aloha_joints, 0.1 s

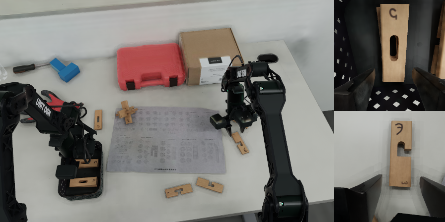R joints -4 163 112 -63 7 165, 375 -337 26, -41 -10 -90, -25 97 0, 46. L joints -10 136 55 -10 -1 85, 302 253 39, -1 1 -100, -100 7 1, 43. Camera -136 -28 949, 56 -5 -83, -9 -100 0
[-0.182, 2.380, 0.958, -0.180, -0.023, 1.475, 0.53, -0.074, 2.850, 1.959, -1.092, 0.117, 2.880, 0.58]

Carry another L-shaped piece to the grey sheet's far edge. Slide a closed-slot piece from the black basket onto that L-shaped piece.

[-0.183, 2.399, 0.964, -0.168, -0.023, 1.476, 0.54, -0.073, 2.868, 1.969, -1.086, 0.120, 2.876, 0.58]
